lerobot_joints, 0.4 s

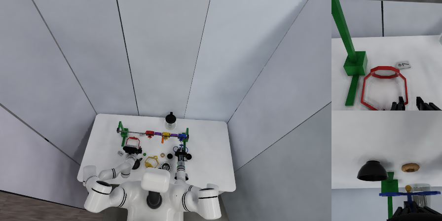R joints 13 118 -160 -64 -66 60 -57, 410 -158 77, 93 -2 -38, 2 100 -1, 7. L joints -22 -99 155 87 22 -52 -94, 407 180 50, 73 -5 -68, -7 -100 0, 24. Camera -103 -35 1409, 54 1 -84, 6 -100 3
{"right_j1.pos": 12.8, "right_j2.pos": 117.5, "right_j3.pos": -159.9, "right_j4.pos": -64.4, "right_j5.pos": -66.0, "right_j6.pos": 59.9, "right_j7.pos": -57.1, "right_grip.pos": 12, "left_j1.pos": -22.1, "left_j2.pos": -98.9, "left_j3.pos": 154.6, "left_j4.pos": 86.8, "left_j5.pos": 21.6, "left_j6.pos": -52.2, "left_j7.pos": -93.6, "left_grip.pos": 41}

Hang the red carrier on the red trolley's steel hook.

{"right_j1.pos": 13.3, "right_j2.pos": 120.1, "right_j3.pos": -158.5, "right_j4.pos": -61.5, "right_j5.pos": -66.7, "right_j6.pos": 59.0, "right_j7.pos": -57.1, "right_grip.pos": 0, "left_j1.pos": -22.1, "left_j2.pos": -98.9, "left_j3.pos": 154.6, "left_j4.pos": 86.8, "left_j5.pos": 21.6, "left_j6.pos": -52.2, "left_j7.pos": -93.6, "left_grip.pos": 41}
